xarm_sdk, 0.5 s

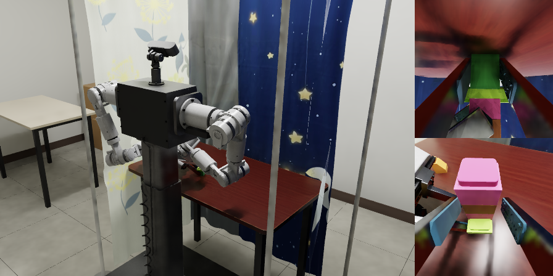R 355 65 68, 77 29 -57, 35 -94 0, 52. L 360 80 16, 29 -78 -56, 94 34 1, 31. Camera -1032 -1150 895, 72 61 -34, 64 -76 0
right.set_servo_cartesian([355.2, 65.2, 67.7, -179.8, -55.0, 20.5])
right.set_gripper_position(471)
left.set_servo_cartesian([359.8, 80.0, 16.3, 178.8, 56.1, 108.7])
left.set_gripper_position(282)

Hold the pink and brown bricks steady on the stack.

right.set_servo_cartesian([355.1, 65.7, 67.9, -179.8, -55.0, 20.5])
right.set_gripper_position(0)
left.set_gripper_position(0)
